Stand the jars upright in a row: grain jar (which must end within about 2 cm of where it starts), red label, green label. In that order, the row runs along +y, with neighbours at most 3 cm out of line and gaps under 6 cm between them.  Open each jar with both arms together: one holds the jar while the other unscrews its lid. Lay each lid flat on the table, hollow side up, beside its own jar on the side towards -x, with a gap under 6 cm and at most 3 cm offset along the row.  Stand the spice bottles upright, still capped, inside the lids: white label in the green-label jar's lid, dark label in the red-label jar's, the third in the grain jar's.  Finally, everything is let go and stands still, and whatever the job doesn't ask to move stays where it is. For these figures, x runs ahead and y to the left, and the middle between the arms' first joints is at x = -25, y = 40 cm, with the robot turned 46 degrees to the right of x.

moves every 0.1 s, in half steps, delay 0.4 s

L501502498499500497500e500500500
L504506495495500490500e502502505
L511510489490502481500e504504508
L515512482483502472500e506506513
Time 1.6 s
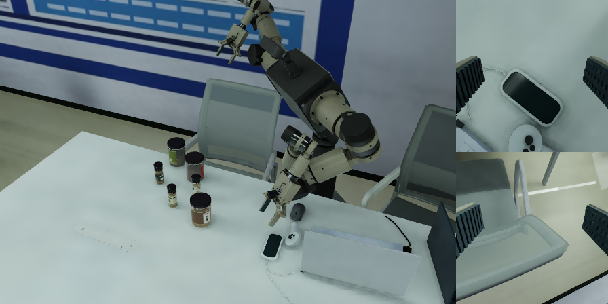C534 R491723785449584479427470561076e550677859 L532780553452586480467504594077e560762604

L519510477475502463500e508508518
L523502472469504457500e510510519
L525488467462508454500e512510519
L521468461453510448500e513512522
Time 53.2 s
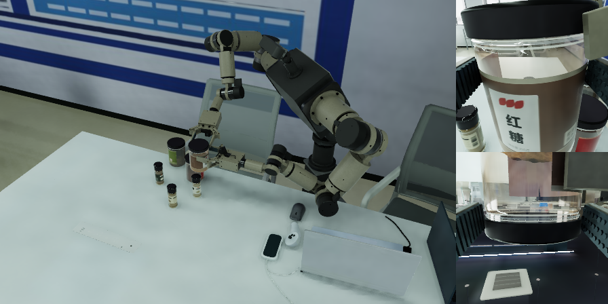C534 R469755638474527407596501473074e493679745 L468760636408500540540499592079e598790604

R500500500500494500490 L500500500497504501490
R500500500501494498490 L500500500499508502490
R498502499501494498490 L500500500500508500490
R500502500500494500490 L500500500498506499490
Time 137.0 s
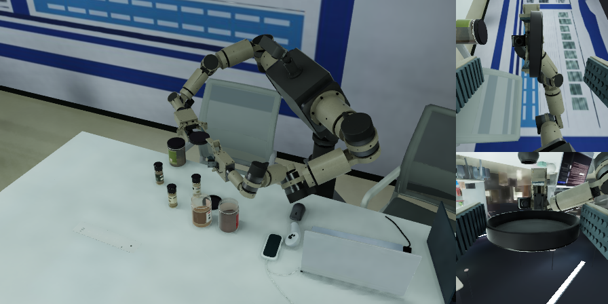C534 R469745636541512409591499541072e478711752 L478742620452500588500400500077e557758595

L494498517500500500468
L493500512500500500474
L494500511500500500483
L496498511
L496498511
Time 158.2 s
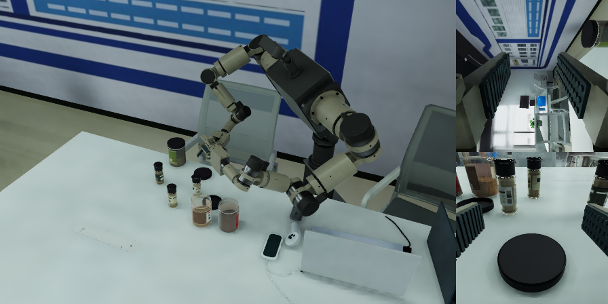C534 R472799676455516412411500546075e474735766 L473742629452500588500600500040e564768583

hold
hold
hold
Le500500500
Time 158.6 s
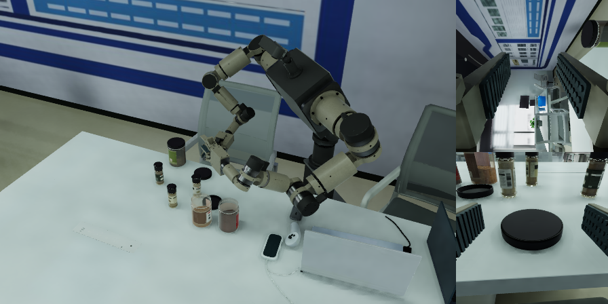C534 R475804681454517413412500547075e476741767 L473742629452500588500600500040e564768583

L499504502504500495500e502502501
L499508504506500489500e505506504
L498512506507498486500e506508507
L497516507511498481500e510510508
L498520510515498478500e510512508
L498522512516498474500e513514511
L497526514519498471500e513514511
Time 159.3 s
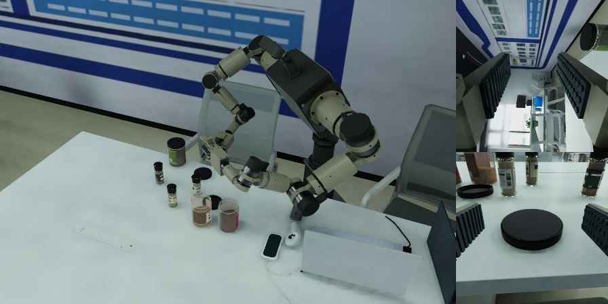C534 R475804681454517413412500547075e476741767 L473743629452500588505600503040e564768584

L497528514523496468500e516516514
L496530516524496464500e516518514
L498534516525498460500e517516513
L500536517526498459500e518516515
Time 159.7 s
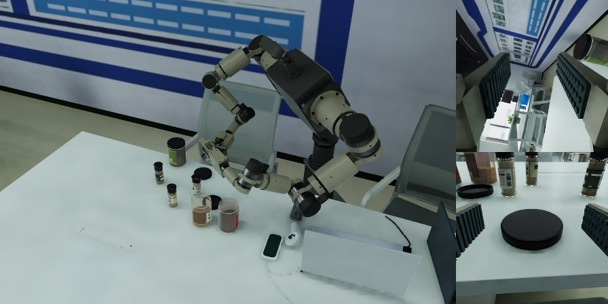C534 R475804681454517413412500547075e476741767 L472748632450498586526595518040e567771586

L499536519529496457500e521518518
L499538521531496456500e523520519
L501540522532498454500e523518517
L503542520533498452500e525518520
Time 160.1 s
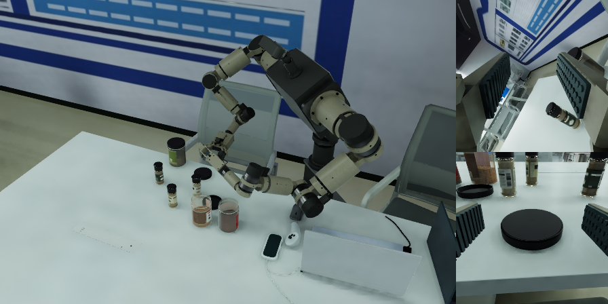C534 R475804681454517413412500547075e476741767 L472754635447497585549580534040e571775589

L503542520535496453500e528518521
L504542523535496453500e530518522
L506544524535496451500e530518522
L506544524537496452500e530516522
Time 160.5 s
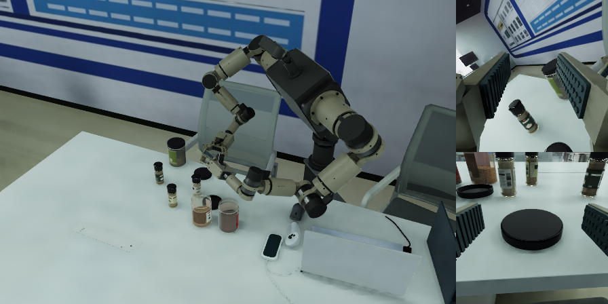C534 R475804681454517413412500547075e476741767 L471763639443496582571547552040e576779593

L509542522537496452500e530514522
L511542523537496452500e530514522
L511542523538496455500e530512522
L511540521538496456500e528510521
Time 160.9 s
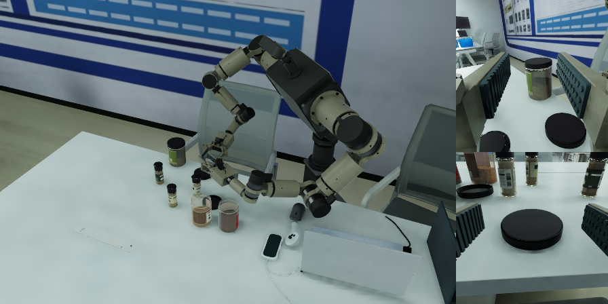C534 R475804681454517413412500547075e476741767 L472772644439495579579502561040e582783598

L513540522538496456500e530510522
L513538522538496456500e528508521
L513536522535496458500e527508519
L514534520534496461500e527506519
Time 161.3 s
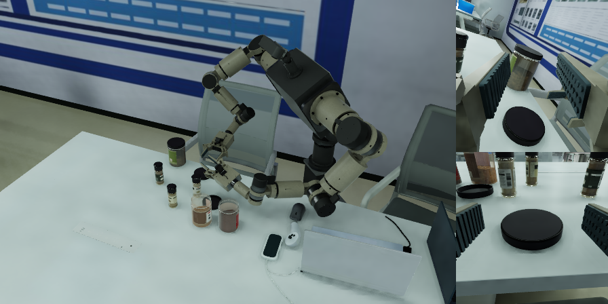C534 R475804681454517413412500547075e476741767 L474781649435495575569456557040e588786603

L513532518532496465500e525506518
L513530518532496467500e523504517
L513526518529496468500e523504517
L513526516528496470500e522504515
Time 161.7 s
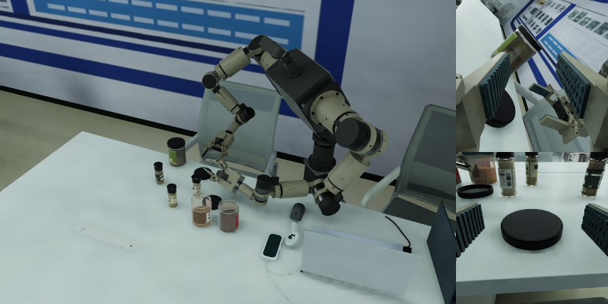C534 R475804681454517413412500547075e476741767 L477790654430497572544419539040e595788607

L512522513525496473500e520502514
L510520512522496476500e517502513
L508518512520496482500e515502510
L507514509516498485500e512500509
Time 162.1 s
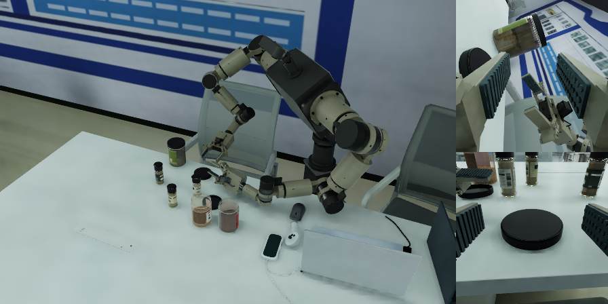C534 R475804681454517413412500547075e476741767 L479795657428498569523405521040e600788611

L508510507514498486500e508500507
L505508504508498490500e507500505
L503506503e501500503
Le500500500
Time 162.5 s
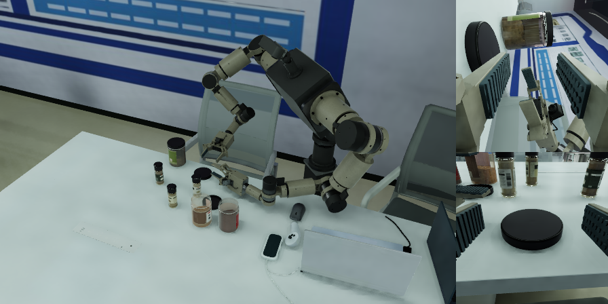C534 R475804681454517413412500547075e476741767 L481799659425499567506400506040e603789613

hold
hold
hold
hold
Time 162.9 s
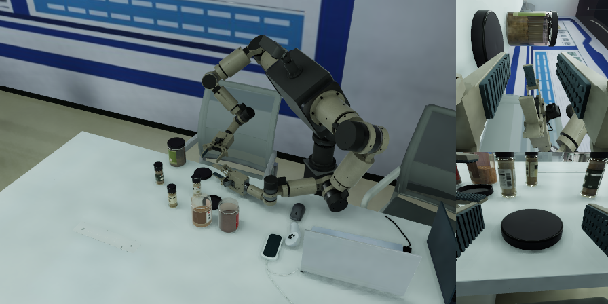C534 R475804681454517413412500547075e476741767 L482801660425500566500400500040e605789614

R496510494
R494520487
R494524487
R494522487
R494522487
R494522487
R494522487
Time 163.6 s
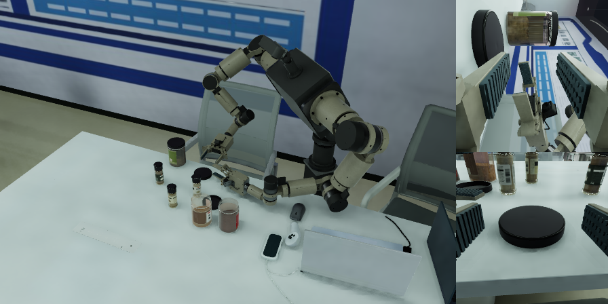C534 R474807680454517413412500547075e477743766 L482801660425500566500400501040e605789614

R492514482
R489506479
R487502478
R491502484
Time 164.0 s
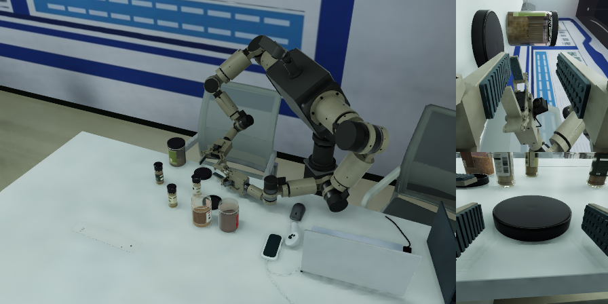C534 R473812676454517413412500547075e479746765 L482801660425500566500400501040e605789614

R495500490
R497500490
R498500495
hold
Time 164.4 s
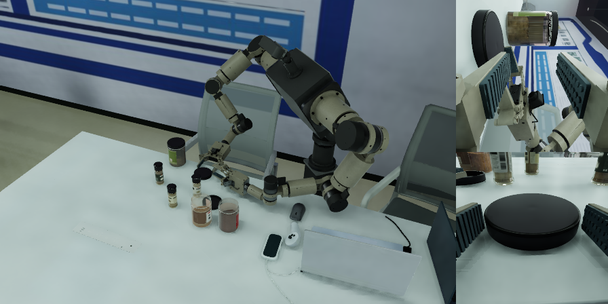C534 R470813672454517413412500547075e480747763 L482801660425500566500400501040e605789614

R500500500500502500460
R500500500500502500460
R500500500500500500460
R500500500500500500460
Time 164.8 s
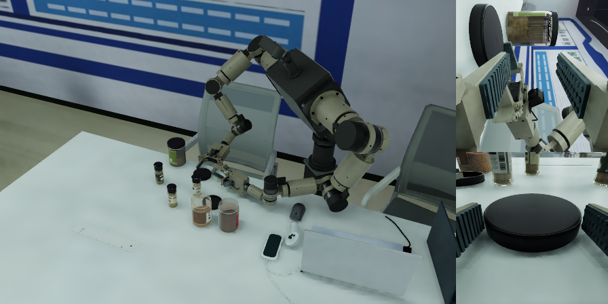C534 R470813671454517413412500547075e480747762 L482801660425500566500400501040e605789614

R500500500500500500460
R500496500
R500494500
R498486499
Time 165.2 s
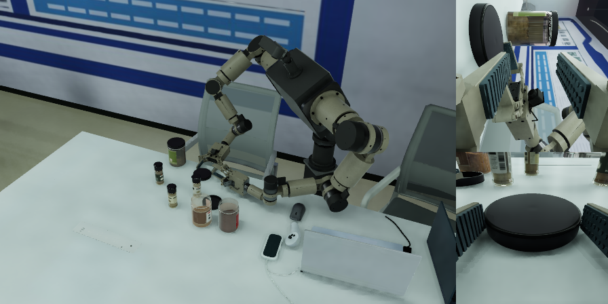C534 R470813671453517413412500547074e480747762 L482801660425500566500400501040e605789614

R498478499
R500474500
R500474500
R498474499
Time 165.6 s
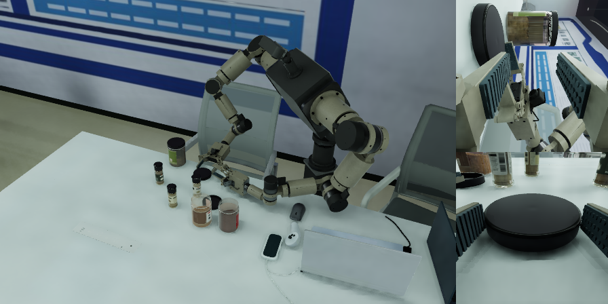C534 R470812671453517413412500547074e480746762 L482801660425500566500400501040e605789614

R498480499
R500478500
R500474500
R498472499
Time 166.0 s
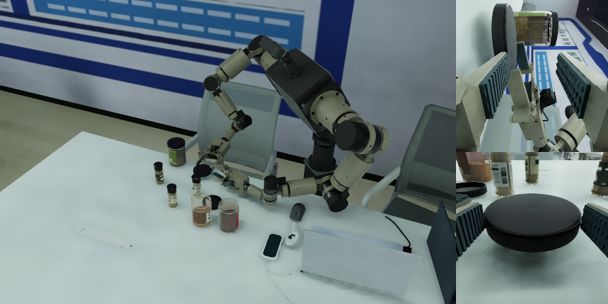C534 R470807671453517413412500547074e478742762 L482801660425500566500400501040e605789614

R498472499
R500484500
R500496500
hold
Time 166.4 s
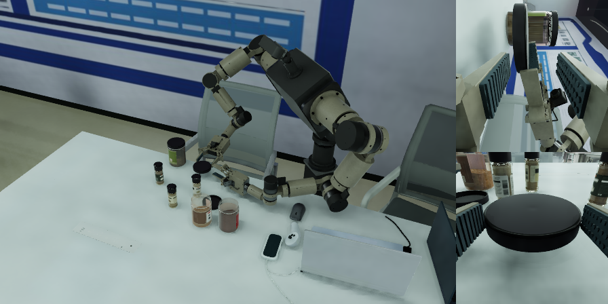C534 R470801671453517413412500547074e476738762 L482801660425500566500400501040e605789614

hold
L492500504
L485500505
L485498505
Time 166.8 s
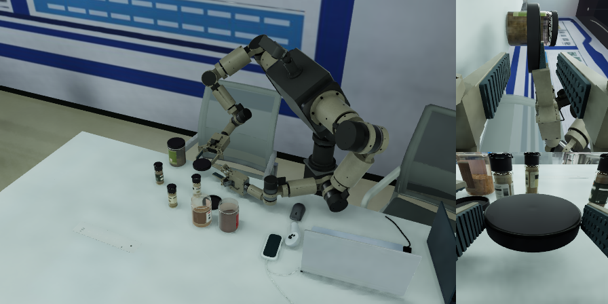C534 R470799671453517413412500547074e476736763 L482801660425500566500400501040e604789614

L486500503
L486500503
L489498502
L490498503
L490500503
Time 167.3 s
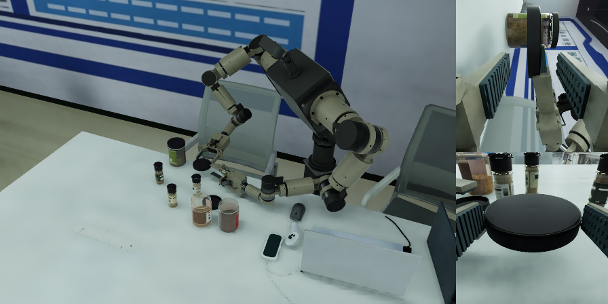C534 R470799671453517413412500547074e476736763 L480801661425500566500400501040e602788614

L492500504
L493500502
L496500500e496502488
L495500502e496504488
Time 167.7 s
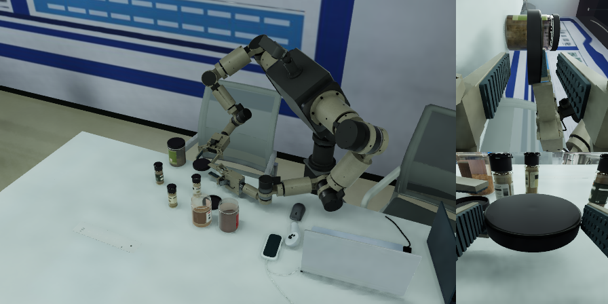C534 R470799671453517413412500547074e476736763 L477801662425500566500400501040e600788614

L497500503
L497498503
L497500503
L497500503
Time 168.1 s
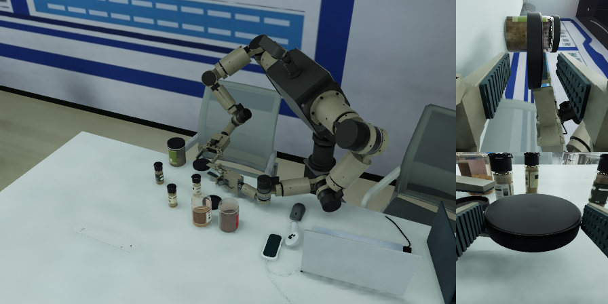C534 R470799671453517413412500547074e476736763 L476801662425500566500400501040e598788613

L495500502
L497500503
L497498503
L497500503
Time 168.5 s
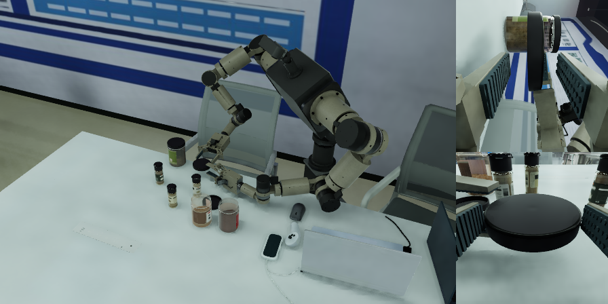C534 R470799671453517413412500547074e476736763 L475801663425500566500400501040e598788612

L497500503
L497498503
L497500503
L497500503e496502488
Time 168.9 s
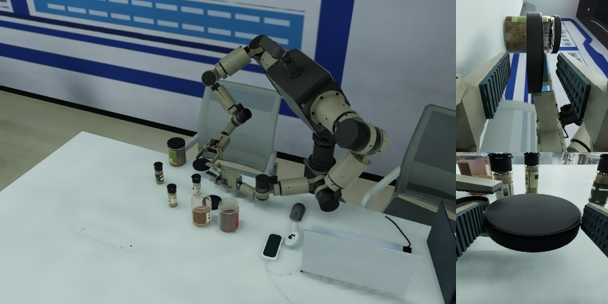C534 R470799671453517413412500547074e476736763 L474801663425500566500400501040e597787613

L497498503e498502489
hold
hold
L500500500503500499460
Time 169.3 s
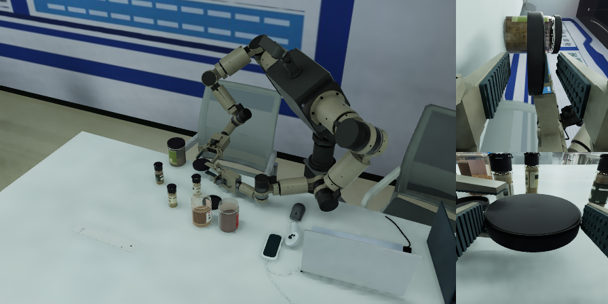C534 R470799671453517413412500547074e476736763 L474801664425500566500400501040e596787613

L500500500503500499460
L500500500500500500473
L500502500500500500489
L500502500500500500489
